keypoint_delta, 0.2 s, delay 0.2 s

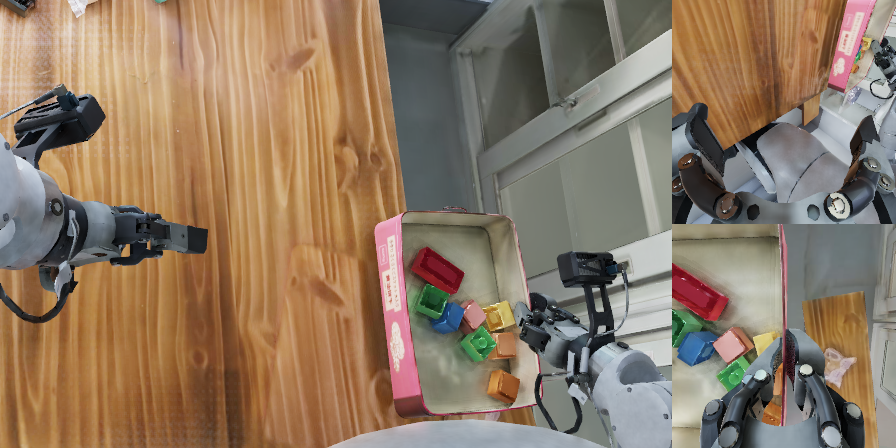R 574 783 168, -14 79 60, 99 10 10, 3. L 74 665 166, 64 77 8, 76 -64 9, 120. Camera 854, 36 89 29, 93 -37 0

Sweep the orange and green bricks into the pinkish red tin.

R385494546512501504503498503 L500500500503497501496503500
